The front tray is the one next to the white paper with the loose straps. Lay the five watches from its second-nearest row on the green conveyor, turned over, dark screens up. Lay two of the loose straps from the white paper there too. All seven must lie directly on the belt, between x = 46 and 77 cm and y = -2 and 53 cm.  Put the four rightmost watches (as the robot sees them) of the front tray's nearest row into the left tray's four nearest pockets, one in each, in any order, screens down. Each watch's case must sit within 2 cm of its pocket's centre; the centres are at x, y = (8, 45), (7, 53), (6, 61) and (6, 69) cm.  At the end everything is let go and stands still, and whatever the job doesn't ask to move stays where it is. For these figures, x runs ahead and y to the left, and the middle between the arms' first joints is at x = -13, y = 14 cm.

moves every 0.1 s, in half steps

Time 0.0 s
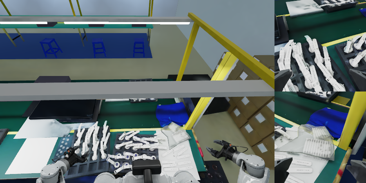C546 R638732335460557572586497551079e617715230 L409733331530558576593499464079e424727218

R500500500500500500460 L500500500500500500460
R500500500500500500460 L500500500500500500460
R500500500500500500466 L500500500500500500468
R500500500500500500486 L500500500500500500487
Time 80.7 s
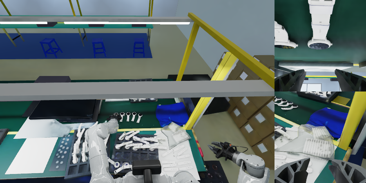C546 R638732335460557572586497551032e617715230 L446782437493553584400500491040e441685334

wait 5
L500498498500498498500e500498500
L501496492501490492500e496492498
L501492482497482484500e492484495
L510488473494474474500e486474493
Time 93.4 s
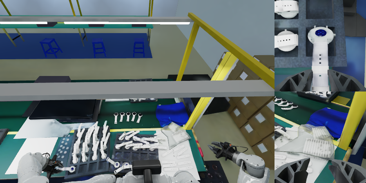C546 R638732335460557572586497551032e617715230 L361777308532595503512500401019e392676261

L496522500
L496524498500496500490
L494524498
L492524497
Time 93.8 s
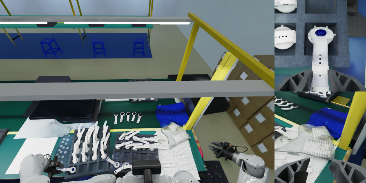C546 R638732335460557572586497551032e617715230 L360782308532595504513499401019e391679262

L490522499
L488520499
L490518499
L492516501
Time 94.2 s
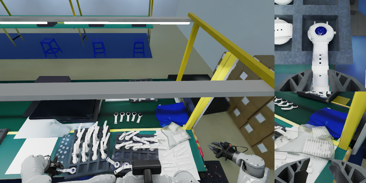C546 R638732335460557572586497551032e617715230 L359787308532595504514499401019e391683263

L494512502
L496508502
L498502502502498500516
L498500502502498500516
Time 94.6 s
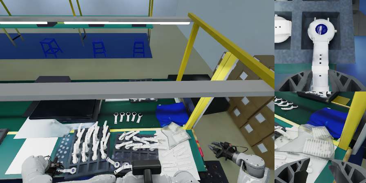C546 R638732335460557572586497551032e617715230 L359788308532595504514500401026e390684264

L498498502500500500514
hold
L498498504
L498498504
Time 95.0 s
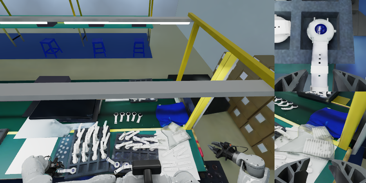C546 R638732335460557572586497551032e617715230 L359788308532595504514499401034e390684264

L498498502
L496486502
L496474502
L494468502
L498470502
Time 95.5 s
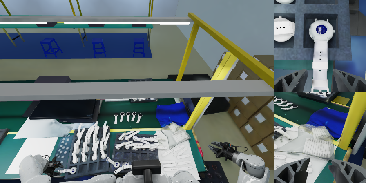C546 R638732335460557572586497551032e617715230 L357784308532595504514499401034e391682263

L498470500
L498470500
L500482500
L502494502
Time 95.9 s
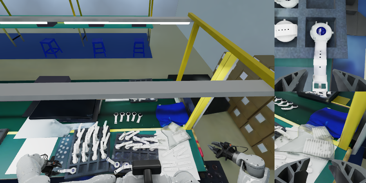C546 R638732335460557572586497551032e617715230 L357779308532595504514500401034e391679262

hold
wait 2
L509500509504498498500e500496498
L526500530508490495500e500494494
L547498551515480489500e501492490
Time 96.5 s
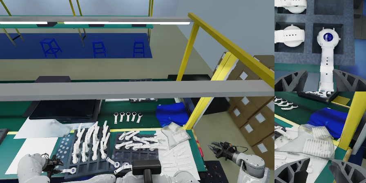C546 R638732335460557572586497551032e617715230 L360779313534593511520504402034e391678261

L571494577521472483500e503490484
L586490588522464477500e503490480
L600484593522458471500e504490474
L606480589518450467500e504490468
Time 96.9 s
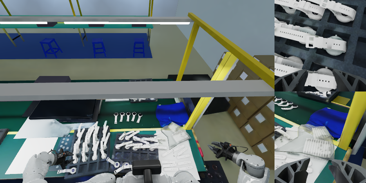C546 R638732335460557572586497551032e617715230 L378776332542583537549513414034e392677257

L611478578512446465500e506492464
L614480564507444462500e507496460
L617484544497444458500e507500458
L623492522489448455500e509506458
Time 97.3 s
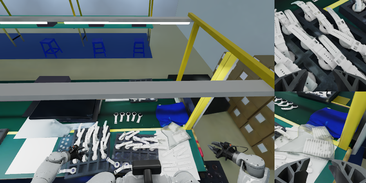C546 R638732335460557572586497551032e617715230 L396773344543571556579500439034e393676251

L626496502483456457500e509510458
L629500485477466458500e509514460
L630498475474474462500e508516464
L622496468474480466500e508516470
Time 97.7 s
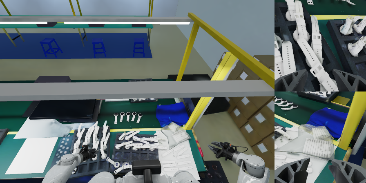C546 R638732335460557572586497551032e617715230 L424772342548567557588465468034e395679243

L608494467478488472500e508514474
L584494472483494479500e505512482
L553494482489498487500e503508488
L521498489494500496500e502504494
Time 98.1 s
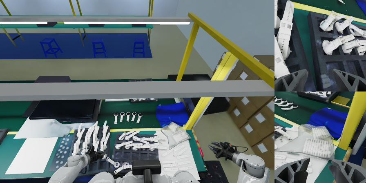C546 R638732335460557572586497551032e617715230 L438771337554567552584451476034e396681239

L504500496
hold
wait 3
L506502500e500502502
L520504507500502498500e495508514
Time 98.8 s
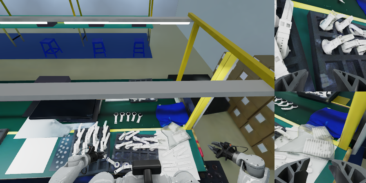C546 R638732335460557572586497551032e617715230 L439772337554567551584451477034e395682240

L543504517498506496500e488516529
L569506525494510496500e483524547
L588506528494516496500e480530563
L606504527494520496500e481534577
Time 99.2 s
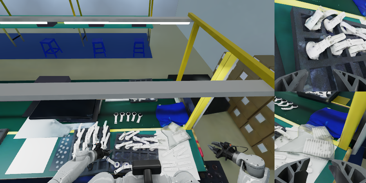C546 R638732335460557572586497551032e617715230 L450773341558567546581448473034e393685248

L621504520490522497500e484534589
L634502509490528499500e489534602
L639500495490534503500e499530612
L638498481489538507500e508524621
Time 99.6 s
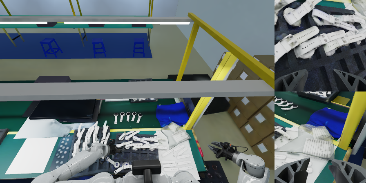C546 R638732335460557572586497551032e617715230 L479774343565572526575446461034e391692271

L635496467493542512500e520514628
L619498454495544520500e531502630
L604502441496548524500e543494631
L587502434500550528500e556486626
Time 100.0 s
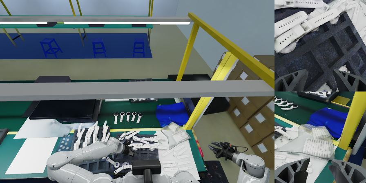C546 R638732335460557572586497551032e617715230 L501775333558582503567455441034e398693296

L565506430502550532500e566478619
L545506429506550534500e575470607
L524508435510550535500e582462596
L508508442512550535500e585460582
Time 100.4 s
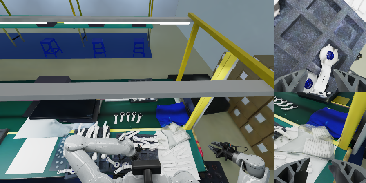C546 R638732335460557572586497551032e617715230 L509777320538592492554471421034e411688316

L493510455514546535500e586460570
L486508465516542533500e582460558
L482504475516538529500e577462543
L479502481514534527500e568466533
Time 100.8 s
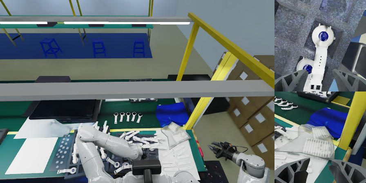C546 R638732335460557572586497551032e617715230 L505778313510599495530492405034e428679328

L481502489511526523500e557474524
L486502493509520515500e541480515
L492500497505512508500e524488508
L496500498502504504500e510494503
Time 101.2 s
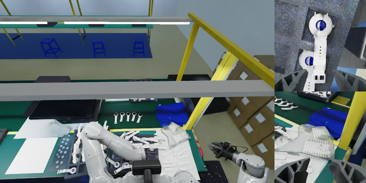C546 R638732335460557572586497551032e617715230 L503778312500600500519500402034e436676331

hold
hold
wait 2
L500510502500502500500
L500518502
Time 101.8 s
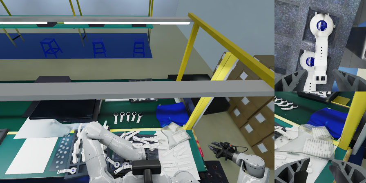C546 R638732335460557572586497551032e617715230 L503779312500600501518501402034e437676331

L498524498498504500500e518492505
L498526498e526482506
L494524506502504502500
L496524504500506502500
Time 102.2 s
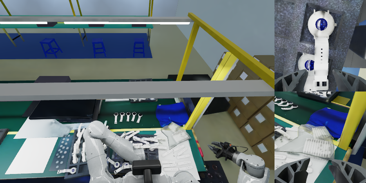C546 R638732335460557572586497551032e617715230 L502784312500600500515500401034e440675332

L500524498
L500526496e528488506
L500522496e534480506
L494516506
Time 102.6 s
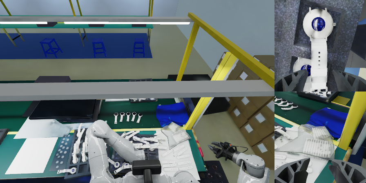C546 R638732335460557572586497551032e617715230 L503788311500600499514499401034e444675334

L498512504
L500510500
L500506498500500500466e514490501
L500502498500500500466e512488501
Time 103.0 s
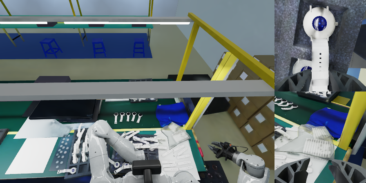C546 R638732335460557572586497551032e617715230 L502790312500600500514500401020e445674334

L498500502500500500479
L500500500500500500482
L500500500500500500482
L500500498500500500482
L500488498
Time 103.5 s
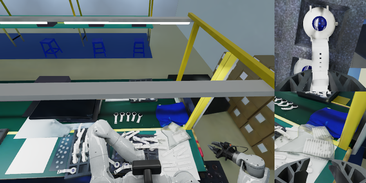C546 R638732335460557572586497551032e617715230 L502790312499600500514500401019e446673334

L500476498
L502470500
L504470502e505460490
L502470502e507456488
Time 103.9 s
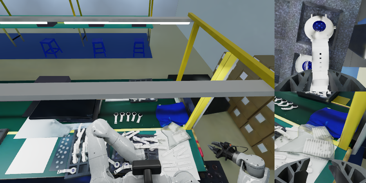C546 R638732335460557572586497551032e617715230 L502784312500600499514499401019e445668332

L500468504
L500470500
L504468500
L502480500
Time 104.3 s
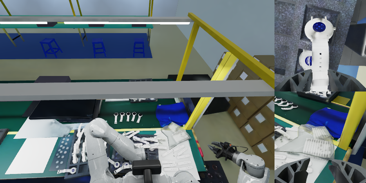C546 R638732335460557572586497551032e617715230 L502779312499600500514500401019e445663330

L502492502e506482494
Le508488497
hold
hold
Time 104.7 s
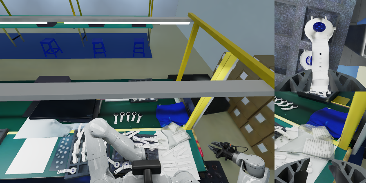C546 R638732335460557572586497551032e617715230 L502778312500600500514500401019e446661330

hold
L506500500500500498490e496502500
L520496497497498490490e486510501
L543492493493496482490e470522500
L561486494492494471490e458536501
L576478497488490463490e444548498
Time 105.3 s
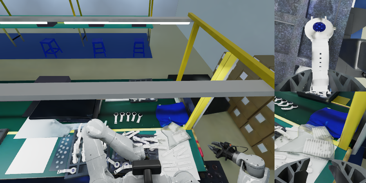C546 R638732335460557572586497551032e617715230 L511776311515599496516493402019e439666329

L582468505487486457490e432560491
L587458518489484453490e425570483
L578450533491482449490e420576473
L565442550491478447490e413580458
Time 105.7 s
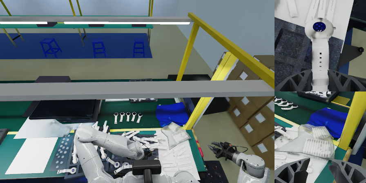C546 R638732335460557572586497551032e617715230 L527768316547588493522480404019e423679325

L539442571495474450490e410580442
L512444589499470454490e411578426
L479454601505468458490e414570410
L443466608508466466490e419558394
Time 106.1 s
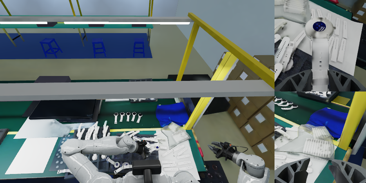C546 R638732335460557572586497551032e617715230 L527757333573569506532474409019e406693309

L405486604512466477490e426542381
L373502596515466487490e436524371
L344518578516470499490e447504366
L320530556515474511490e459482365
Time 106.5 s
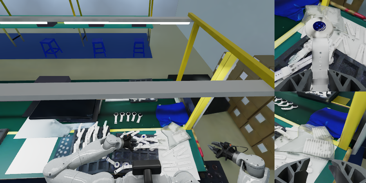C546 R638732335460557572586497551032e617715230 L506757350575561526547480414019e394698287

L305540531515478521490e471460370
L297542504512484531490e484442379
L297540480507490539490e497430392
L302532463503494542490e508418408
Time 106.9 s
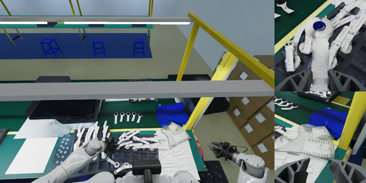C546 R638732335460557572586497551032e617715230 L466765351557571540558499418019e390688262

L309526445497500548490e517408425
L320514434493506550490e524406441
L336500433489510547490e529408458
L352492434485510545490e532414472
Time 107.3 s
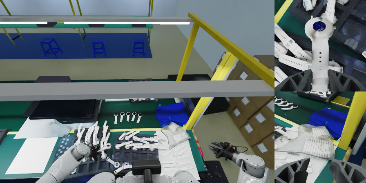C546 R638732335460557572586497551032e617715230 L426768337528590533550516415019e396668249

L372484439485510541490e533424482
L393478445486510535490e531434490
L417478456486510529490e526448496
L440482470491508521490e520462499
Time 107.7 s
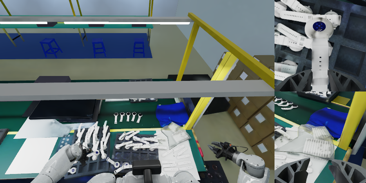C546 R638732335460557572586497551032e617715230 L406764327509597523539518410019e401656247

L465488484495504512490e512478501
L484494493498500506490e506490500
L494498500
hold
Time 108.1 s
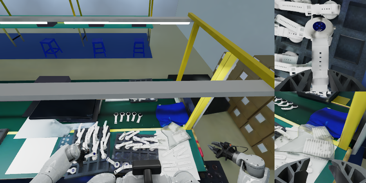C546 R638732335460557572586497551032e617715230 L403763325505598521538518409019e402653247

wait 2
L471512488494508506490e497496514
L409544454479526515490e493494544
L359568416462538522490e488496565
L376556412463532520490e488500559
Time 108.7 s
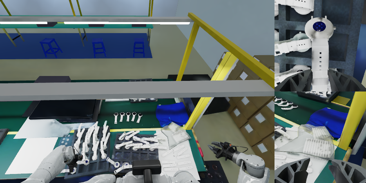C546 R638732335460557572586497551032e617715230 L385772315497600505517505402019e401652254

L439526452479514509490e494502530
L485506489494502502490
hold
hold
